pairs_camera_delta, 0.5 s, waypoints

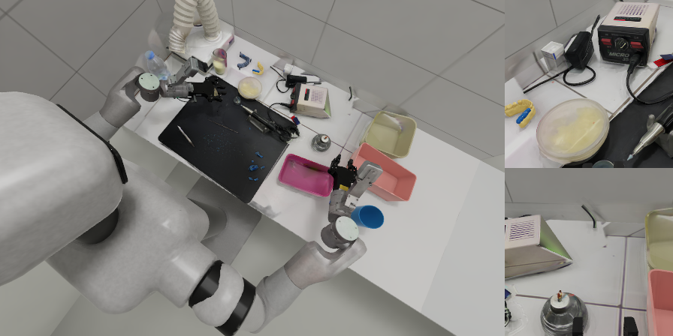R 300 -21 684, 32 -74 59, 93 38 -3, 33. L -116 -302 808, 88 -15 45, 22 97 -13, 17. Camera 835, -1 -24 -97

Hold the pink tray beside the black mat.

R: position x=-30 y=+100 z=+41 rotation rx=-5.1 ry=-3.2 rz=+4.1 grip=-1 | L: position x=-32 y=+38 z=+41 rotation rx=-1.0 ry=-18.3 rz=+29.6 grip=-1
